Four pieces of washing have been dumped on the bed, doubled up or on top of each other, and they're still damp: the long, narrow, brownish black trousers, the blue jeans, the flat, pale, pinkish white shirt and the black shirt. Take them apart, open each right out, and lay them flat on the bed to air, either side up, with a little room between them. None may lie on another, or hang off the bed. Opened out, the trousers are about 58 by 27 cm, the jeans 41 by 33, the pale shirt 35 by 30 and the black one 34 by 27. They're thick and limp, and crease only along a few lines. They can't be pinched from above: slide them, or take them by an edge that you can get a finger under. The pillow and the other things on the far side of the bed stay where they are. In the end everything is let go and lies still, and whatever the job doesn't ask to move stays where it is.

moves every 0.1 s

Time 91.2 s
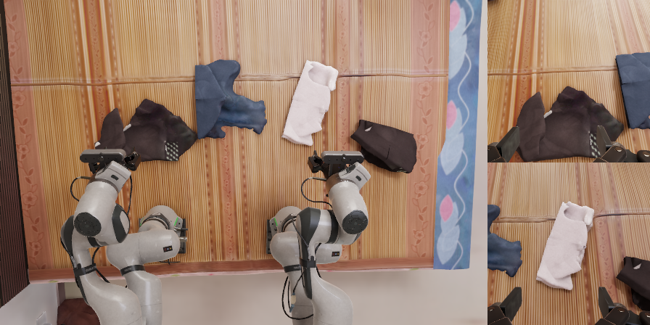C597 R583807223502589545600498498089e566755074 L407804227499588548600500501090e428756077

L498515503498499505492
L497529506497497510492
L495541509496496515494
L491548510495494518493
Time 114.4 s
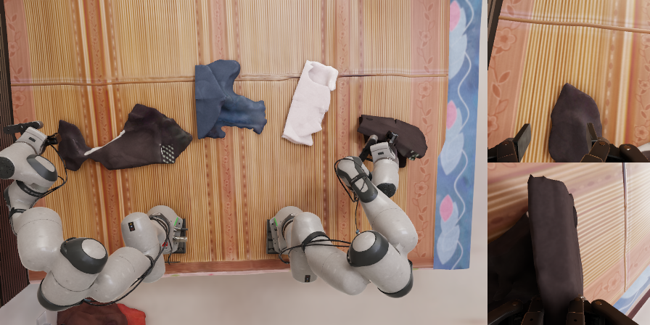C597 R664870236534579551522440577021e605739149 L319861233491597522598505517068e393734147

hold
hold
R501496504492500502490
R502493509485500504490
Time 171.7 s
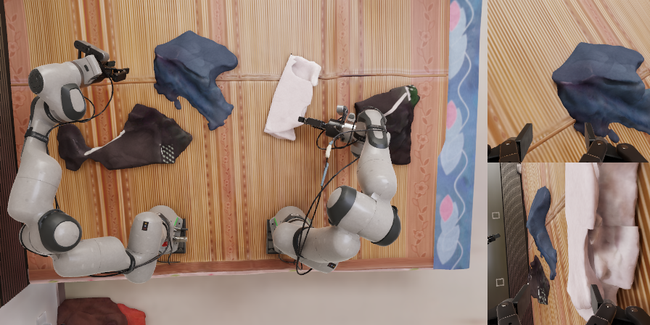C597 R570877250413543524541590487071e592746180 L398848299544586524584469456065e369755168

R480480498495500475494
R479478497495500473500
R479479495495500472494
R480481494494500472500
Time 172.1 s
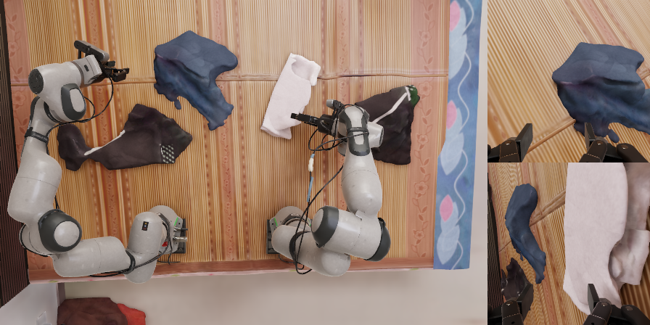C597 R564871253425564520561577483065e580737170 L398848299545586524584469456065e369755168

R481484494495501473493
R483487495495501474500
R490493493497501481500
R497497492498501488500
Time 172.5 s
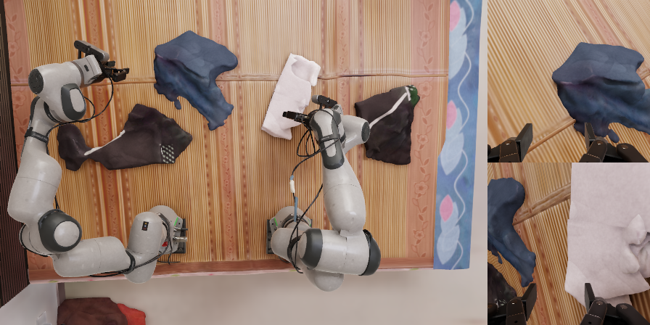C597 R557866254441579516576561479060e572732161 L398848299545586524584469456065e369755168

R504502492500501493500
R509505493500501496500
R508506494500501497500
R507505495500501497500
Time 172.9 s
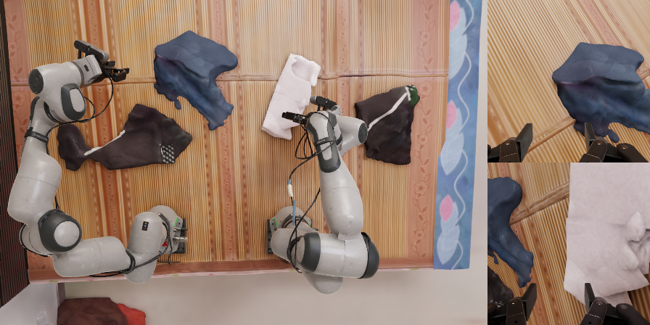C597 R557867253443581516578559478060e571731159 L398848299545586524584469456065e369755168

R506504495
R504501497
R502499498
R501498499
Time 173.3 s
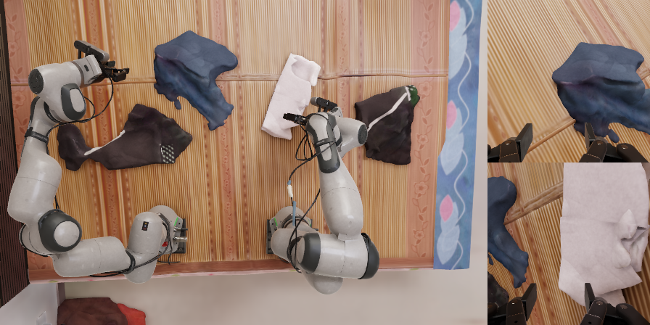C597 R559868252444582516579558478060e571731159 L398848299545586524584469456065e369755168

R500498500
hold
hold
hold
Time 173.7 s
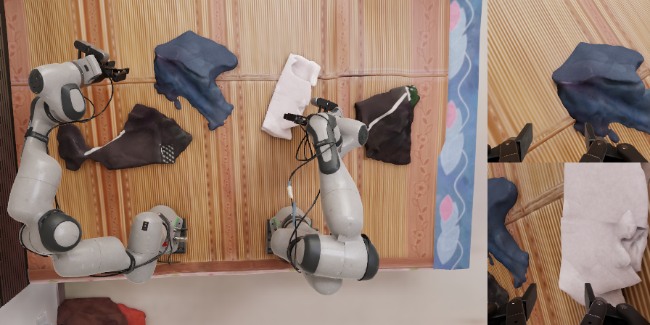C597 R559867252445582516579558478060e571731158 L398848299545586524584469456065e369755168

hold
R507504497501501503512 L514502497501505500500
R516508495502502507512 L529503493502509500500
R523511493503503510508 L542504491503512500500
